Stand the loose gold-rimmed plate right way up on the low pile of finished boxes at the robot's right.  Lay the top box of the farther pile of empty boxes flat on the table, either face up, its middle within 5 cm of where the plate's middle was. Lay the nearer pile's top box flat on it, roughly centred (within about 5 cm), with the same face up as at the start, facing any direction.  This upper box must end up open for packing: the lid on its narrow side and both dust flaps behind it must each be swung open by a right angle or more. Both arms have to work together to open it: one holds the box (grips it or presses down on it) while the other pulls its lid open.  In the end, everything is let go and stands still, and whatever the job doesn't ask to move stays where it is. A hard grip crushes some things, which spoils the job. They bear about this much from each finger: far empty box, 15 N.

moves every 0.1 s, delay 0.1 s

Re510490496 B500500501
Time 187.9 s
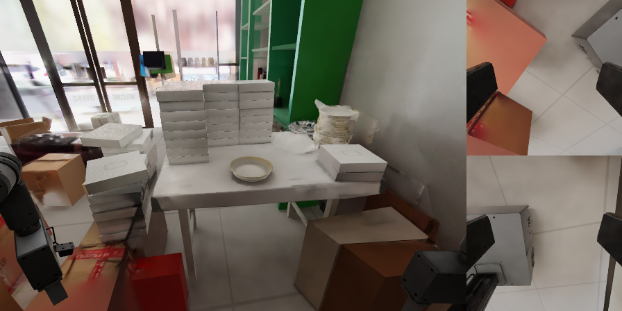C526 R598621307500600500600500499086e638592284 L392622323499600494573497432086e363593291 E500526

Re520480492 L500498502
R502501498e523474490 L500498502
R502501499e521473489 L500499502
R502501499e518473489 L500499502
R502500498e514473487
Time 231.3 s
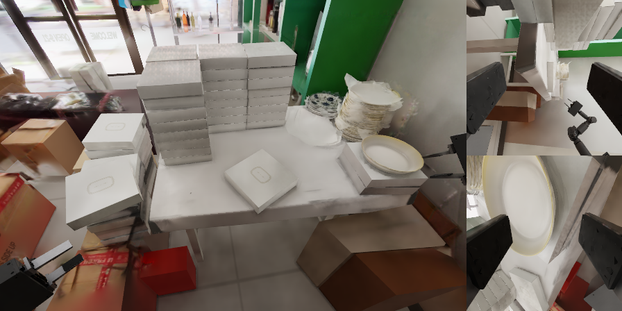C544 R649613355479578559527562427054e642601270 L392640304563511577512401505069e393623200 E500544

hold
hold
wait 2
L482493511501493497500e505504509
L449482526505480490500e516512525
L444480526506477487500e520512528
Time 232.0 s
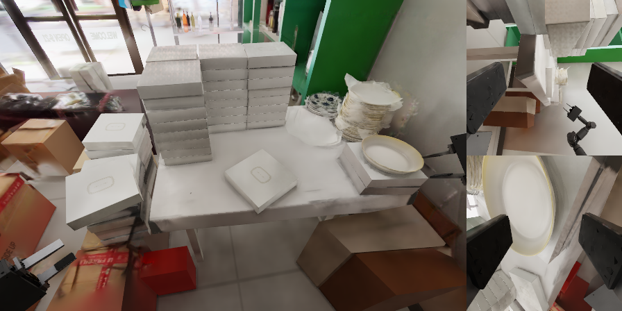C544 R649613355479578559527562427054e642601270 L385637306556508583509400504069e394624200 E500544

L472489512503488493500e511506515
L495497502
hold
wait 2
L502499506
L504499511
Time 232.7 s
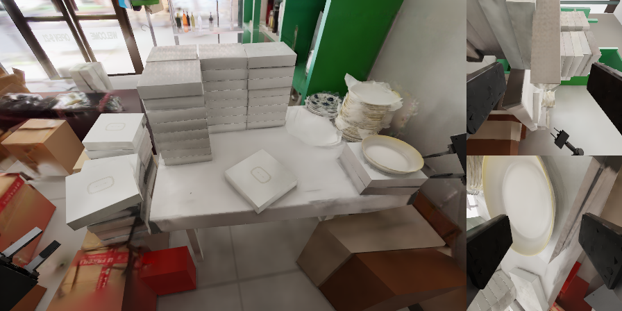C544 R649613355479578559527562427054e642601270 L374634311542500591500400501069e399627207 E500544

L504499509
L504500509
L505500512
L505499514
L505499513
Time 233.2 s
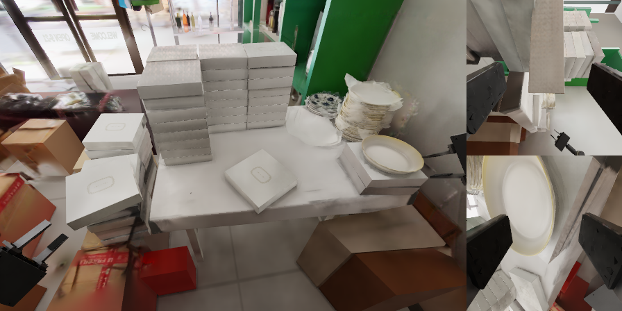C544 R649613355479578559527562427054e642601270 L377634317542501591500400501069e399628210 E500544

L505500513
L504500510
L504499510501500500495
L505499512501500500495
L506499513
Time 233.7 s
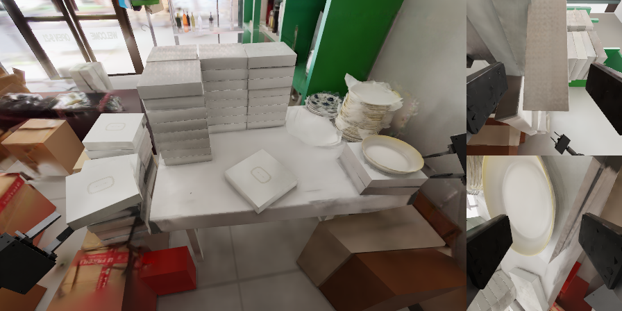C544 R649613355479578559527562427054e642601270 L379634323543500590500400500067e400629213 E500544

L506499513
L506499513
L506499513
L506499513
L506499513
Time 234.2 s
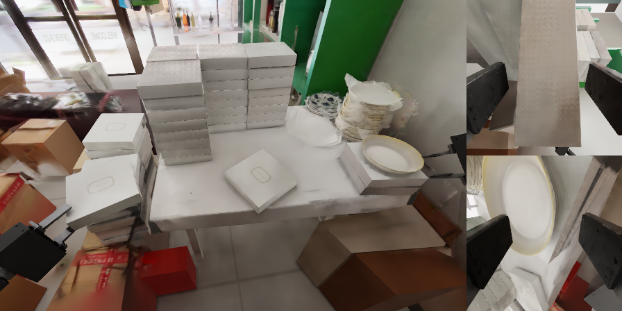C544 R649613355479578559527562427054e642601270 L383634330543500590500400500066e401630217 E500544

L506500513
L505500511
L503499508
L503499506
L502499504500500500494
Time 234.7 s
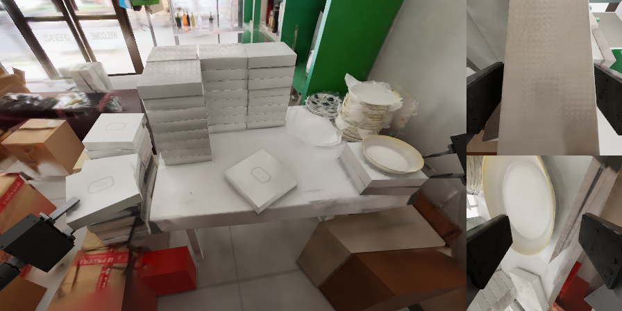C544 R649613355479578559527562427054e642601270 L385634335543500590500400500066e402630221 E500544

L500499501500500500494
L500500500500500500488
L500500500500500500488
L500499500500500500488
L500499500500500500488
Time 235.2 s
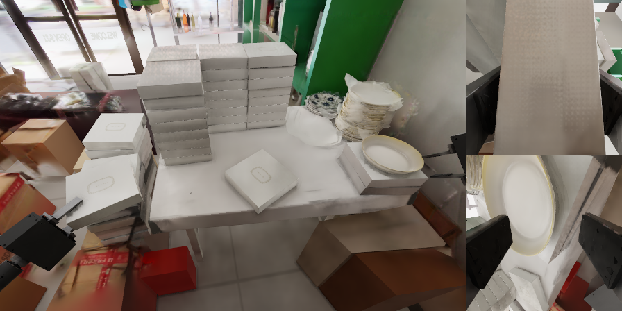C544 R649613355479578559527562427054e642601270 L385634336543500590500400500049e402630221 E500544

L500500500500500500488
L500500500500500500488
L500499500500500500488
L500499500500500500494
L500500500500500499494
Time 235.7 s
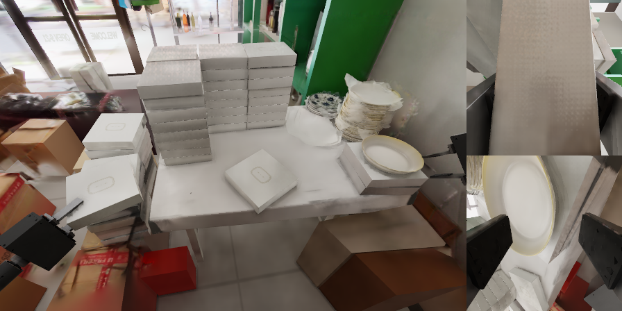C544 R649613355479578559527562427054e642601270 L385634336543500590500400500043e402630221 E500544

L500495499500500500494
L499489498500500500504
L499486498
L499485498
L499485498
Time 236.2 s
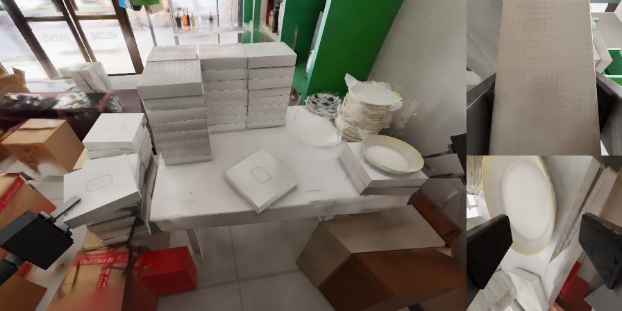C544 R649613355479578559527562427054e642601270 L386630336543500590499400500043e402630221 E500544

L499486498
L499491499
L499492499e502500504
L499489498e502500505
L499492499
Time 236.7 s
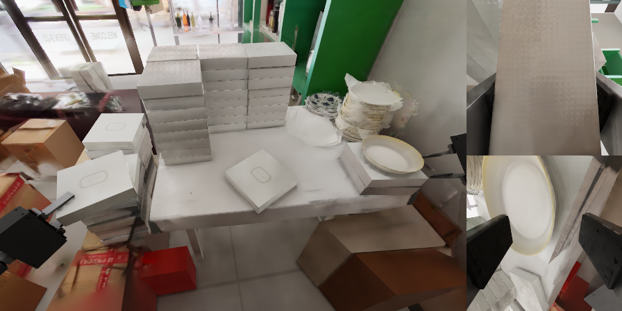C544 R649613355479578559527562427054e642601270 L384624335542500591499400500043e402630221 E500544

L500497500
hold
hold
L507500503500503499500e499500504
L527499511501509497500e500501514
L555496520503517494500e503502528
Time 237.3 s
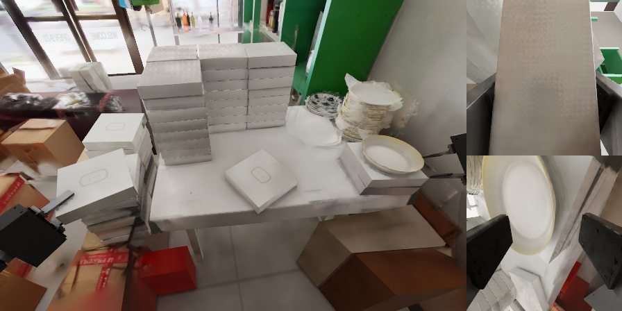C544 R649613355479578559527562427054e642601270 L387623336546499589498400500043e402630224 E500544

L582489524505525492500e506501542
L604480521507533492500e507498553
L619469511509540495500e508493562
L623461495512545498500e509486568
L619459476513547502500e510478569
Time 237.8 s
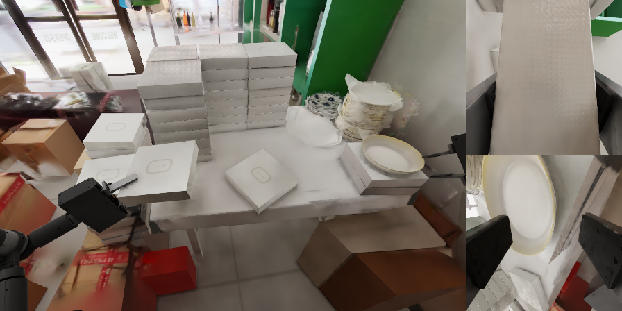C544 R649613355479578559527562427054e642601270 L438614343586484548485401494043e405628248 E500544

L605462459514548506500e512471566
L584469447515546510500e512465563
L561479443515543513500e512462555
L539489448514537514500e511461546
L521496458512530514500e509464536
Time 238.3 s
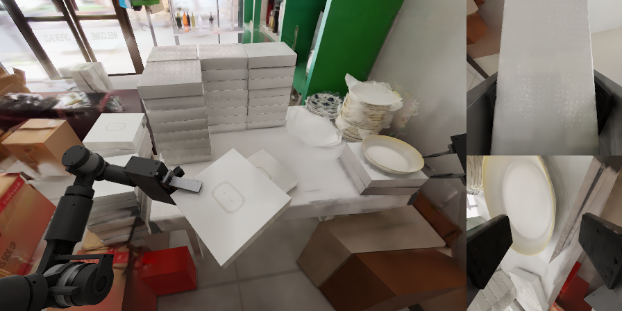C544 R649613355479578559527562427054e642601270 L483599319594498465490402481043e411614279 E500544

L509500470509522511500e507472525
L503500484505513507500e504482514
L500499494502505503500e502493505
hold
hold
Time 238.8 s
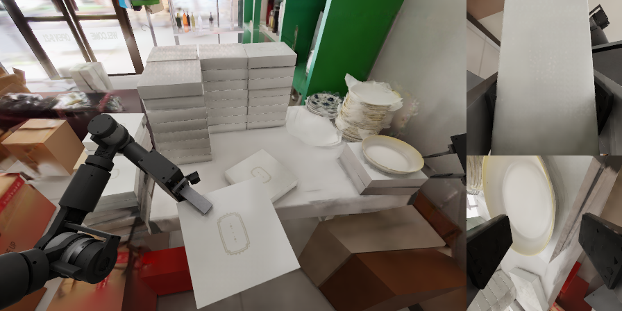C544 R649613355479578559527562427054e642601270 L487599308579515441498404472043e414603290 E500544

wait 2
R498500500e500499500
R494500501499500502500e499500500
R488502501498501505500e499500501
R481504502498502507500e497502500
R475504503497502509500e496502501
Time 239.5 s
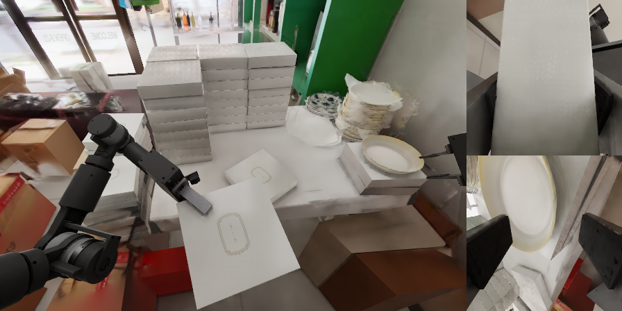C544 R646613355476578558523562425054e641601270 L487599308579515441498404472043e414603290 E500544

R469504503496502512500e496502502
R464504502495502514500e496502501
R459505500493502515500e495503501
R455505499492503516500e494504501
R452505497490503517500e493505501
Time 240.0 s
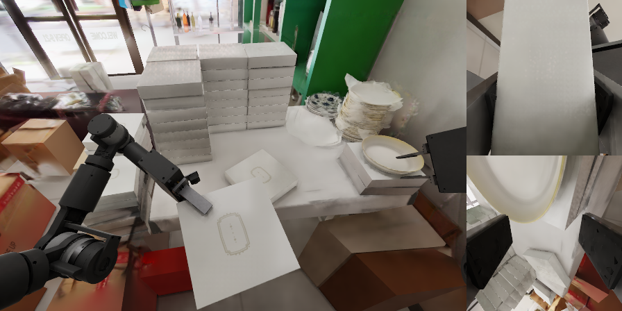C544 R627616356460575552504558419054e639603270 L487599308579515441498404472043e414603290 E500544

R449505494488503518500e493504501
R447503492487504519500e493505501
R445502489485504519500e492506501
R444501486483503519500e492505501
R444499482481502520500e492505501
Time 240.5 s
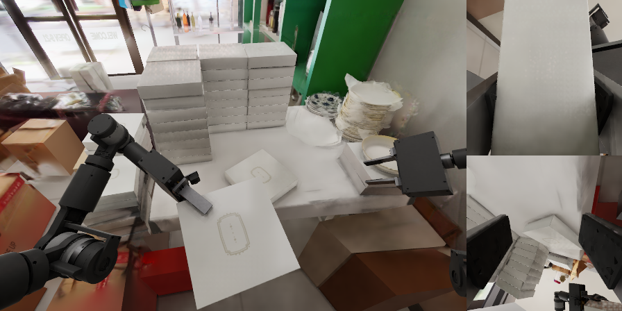C544 R599618352438569538480533408054e635606271 L487599308579515441498404472043e414603290 E500544

R444497479479502519500e491505501
R446496477477502518500e491505501
R448494476476502517500e491505500
R450492474475501516500e491506500
R453490472475500515500e490506500
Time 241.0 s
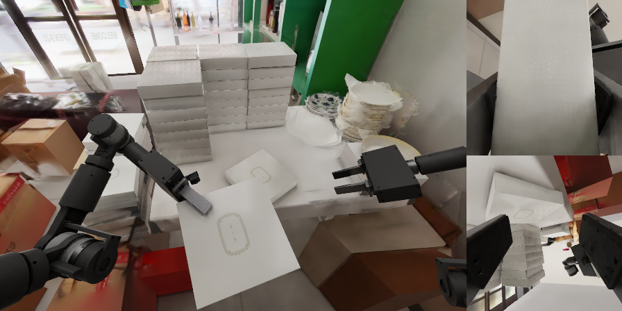C544 R571616340417554515472484405054e631608271 L487599308579515441498404472043e414603290 E500544

R456488471474500514500e491506499
R459486470474499512500e491505499
R463485471474498510500e491504500
R467485472475498509500e492504500
R471485473476498508500e492504499
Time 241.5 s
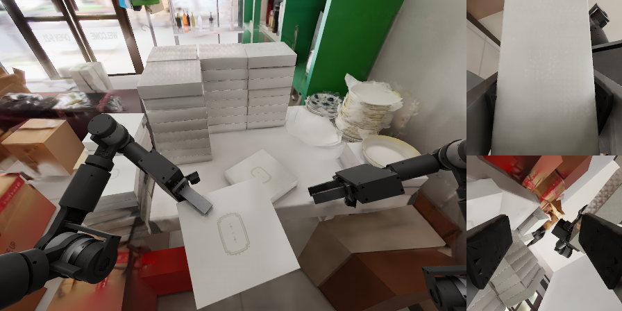C544 R549609325407536492482436426054e626611272 L487599308579515441498404472043e414603290 E500544

R475485475477497507500e492504499
R479485477479496506500e493503500
R482485480481496505500e494502500
R485487483483497504500e495502499
R488489485486497503500e496502499
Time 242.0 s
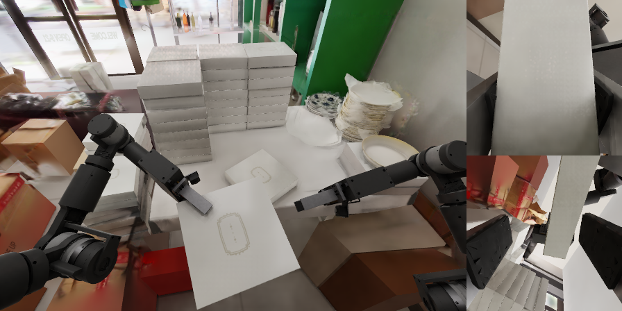C544 R537601313405519476494410456055e622613271 L487599308579515441498404472043e414603290 E500544

R491491488489497502500e496501499
R494493492492498501500e497501500
R497496496495499501500e498501499
R499498498e500500499
hold
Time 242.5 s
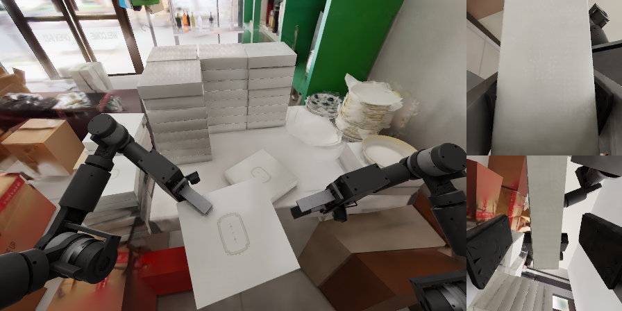C544 R534598308405511470498404471055e621614271 L487599308579515441498404472043e414603290 E500544

hold
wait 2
R494500497501501496500
R489501495503502492500
R491501496503502493500
R491501496501501497500
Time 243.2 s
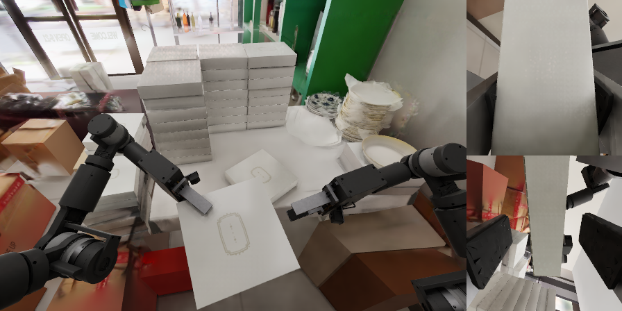C544 R531598307406518472491405469055e621614271 L487599308579515441498404472043e414603290 E500544

R488501496
R487501496
R490501497
R490501497
R488501496
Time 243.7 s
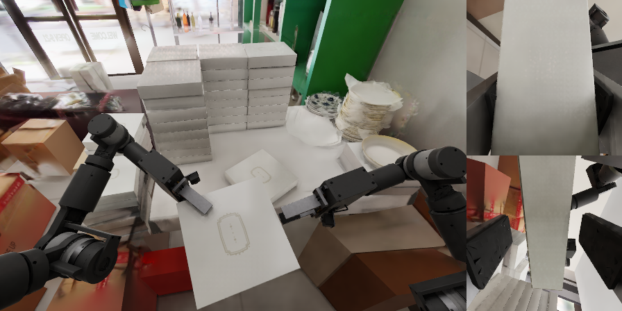C544 R525599305406520473489406469055e619615271 L487599308579515441498404472043e414603290 E500544

R489501496
R489500496
R488500496
R493500498500500500495
R498500500500500500495
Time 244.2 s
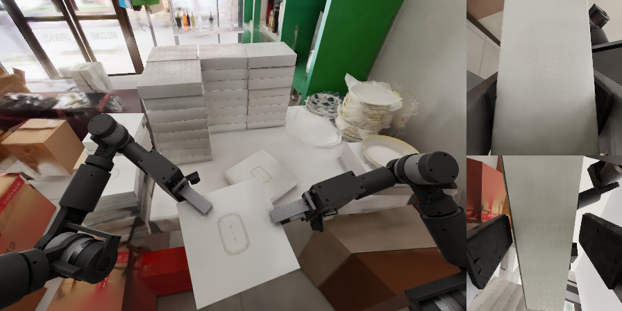C544 R520599303406520473489406469053e617616270 L487599308579515441498404472043e414603290 E500544

R500500500500500500495
R500500500500500500495
R500499500500500500495
R500499500500500500495
R500500500500500500495
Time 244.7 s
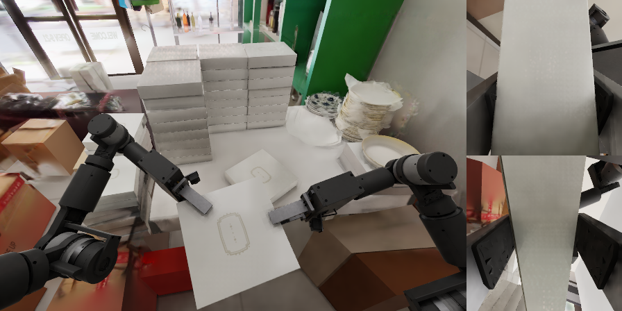C544 R519600303406520473489406469045e617616270 L487599308579515441497404472043e414603290 E500544

R500500500500500500495
R500499500500500500495
R501499500502501496509
R501500500503502493500
R502500501504503490500
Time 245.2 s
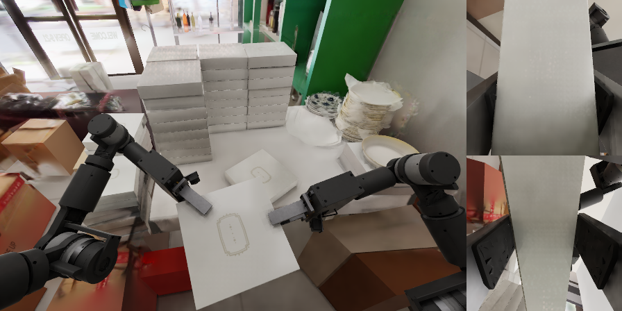C544 R519600303406523474486406468045e617615271 L487599308579515441497404471043e414603290 E500544

R503500502505504488500
R504499502505504486500
R504499502506504485509
R503499502506504485500
R503499502506504485500
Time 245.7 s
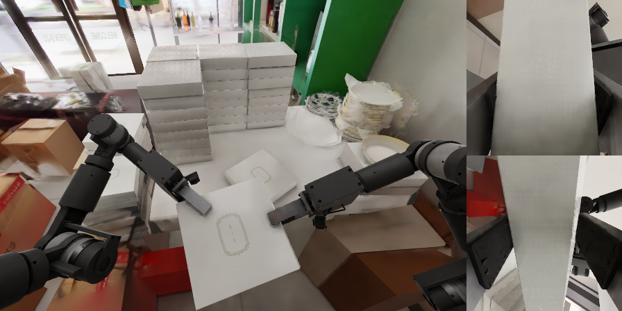C544 R521600303413547483461416463049e621607278 L487599308579515441497404472043e414603290 E500544

R504498501506504485509
R504497501506504485500
R503497501506504485500
R503497501506504485509e480479521
R503495501501500499500e487505502
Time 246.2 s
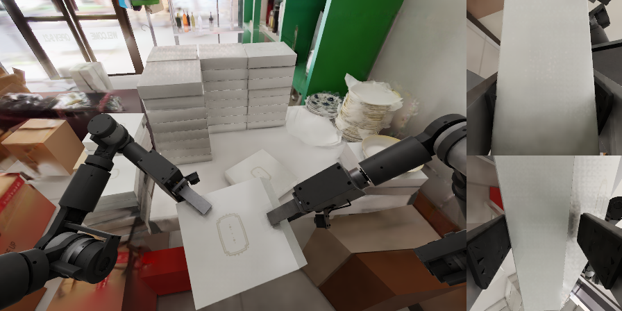C544 R523599304429570495437434460052e620596288 L487599308579516441498404472043e414603290 E500544

R502492499496496513500
R504491499494495517500
R506491499494496517500
R507489499494496516500
R507488499494496515500
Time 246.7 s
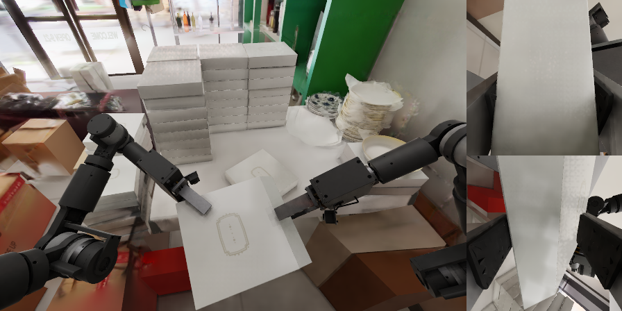C544 R525595304417554487455420460051e619604283 L487599308579515441497404472043e414603290 E500544

R505491499495497511500
R504490498496498508514
R503487497497498509500
R503487497497497508495
R499488496497498507495
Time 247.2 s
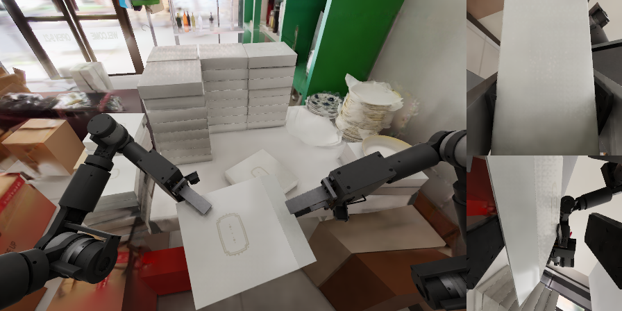C544 R528589303409535479473410465062e620609278 L487599308579515441497404472043e414603290 E500544

R496487495498498506495
R497492496499499504495
R498496498500500501495
R498498499
R498499499
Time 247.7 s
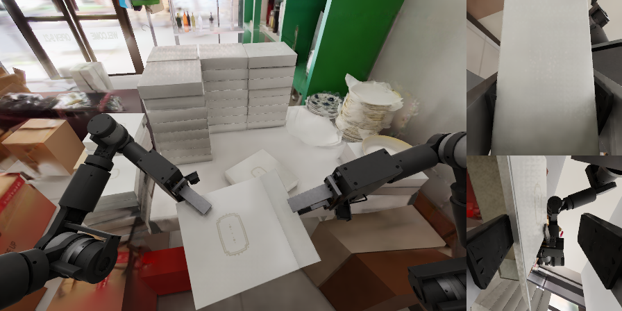C544 R526585301407528476480408467052e619610277 L487599308579515441497404472043e414603290 E500544

R498499499
R498499499
R498499499
R498498499
R498498499
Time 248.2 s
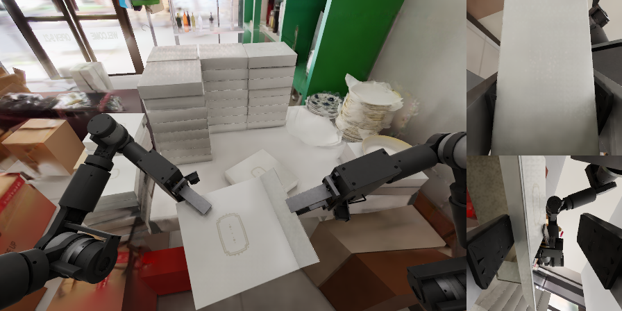C544 R525585301407528476480408467052e618610277 L487599308579515441497404472043e414603290 E500544

R498499499
R498499499
R498499500
hold
hold
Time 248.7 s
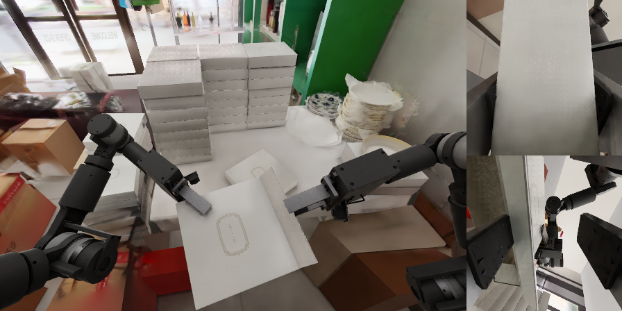C544 R525584300407528476480408466052e618610277 L487599308579515441497404472043e414603290 E500544

hold
hold
R506500502499499502494
R511501504499499504494
R513501504498499505500
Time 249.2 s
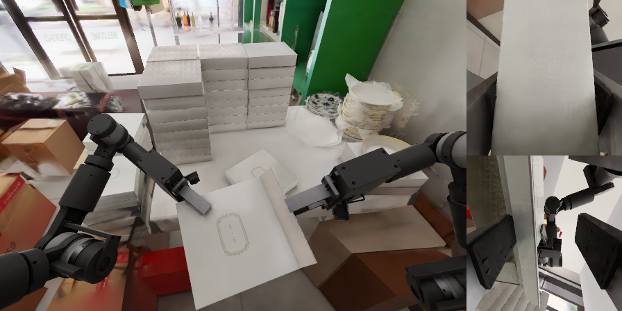C544 R526584301407527475483407466047e618610277 L487599308579515441497404472043e414603290 E500544

R513501504498499504500
R513501504498499504500
R513501505499499504500
R509501503499499503500
R505505504499502504494
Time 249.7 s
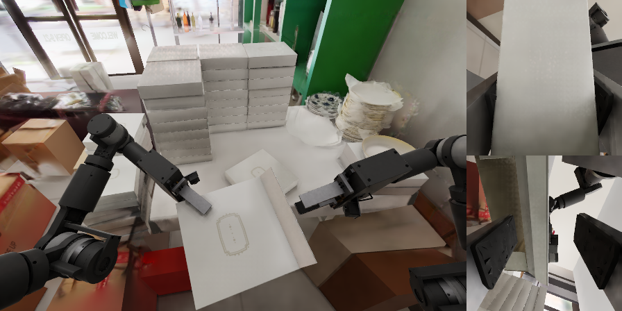C544 R532585303406519473490406469046e619613274 L487599308579515441497404472043e414603290 E500544

R502510506499504505494
R502512507499505505488
R502511508499505505488
R502511508499505504488
R501509505499503503488
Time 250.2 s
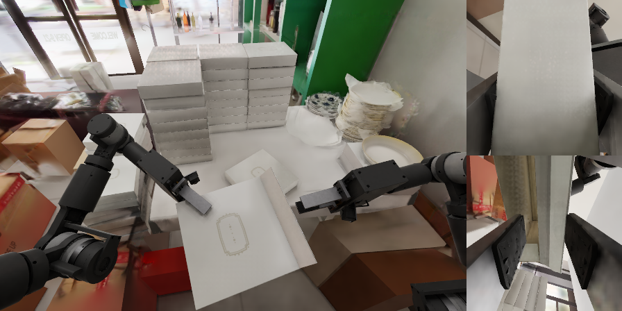C544 R534590307403511480496405470028e619618267 L487599308579515441497404472043e414603290 E500544

R496508504500504503488
R492508505500506502488
R490508505500507502490
R490508506500506502493
R491508505500506502495
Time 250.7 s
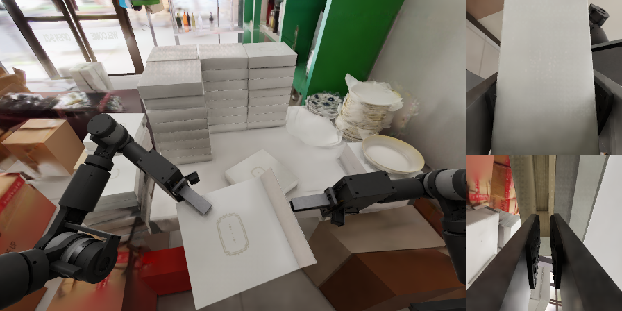C544 R531595310401506489497404471005e617622260 L487599308579515441497404472043e414603290 E500544

R489505503500506502500
R487502501500506502500
R486501501500507502500
R486501501500507502500
R491500501500504501500
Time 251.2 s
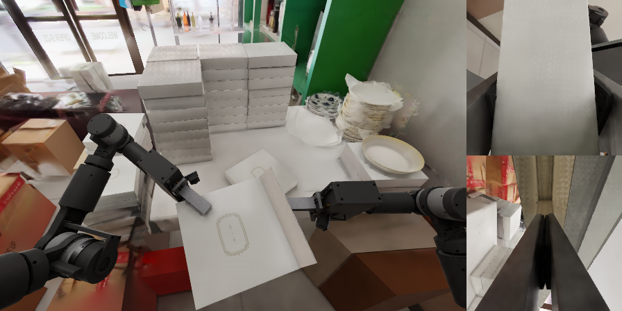C544 R525597311400502501497404471000e613626253 L487599308579515441497404472043e414603290 E500544

R491500500
R488500500
R486500500
R486499500
R487499499
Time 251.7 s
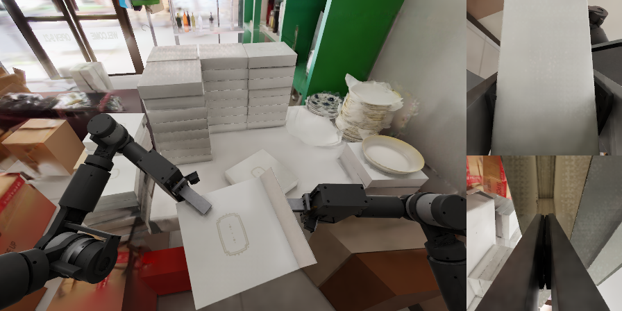C544 R519597312400502504497404471000e609627251 L487599308579515441497404472043e414603290 E500544

R487500500
R486500501
R486499501
R488499501
R498498504
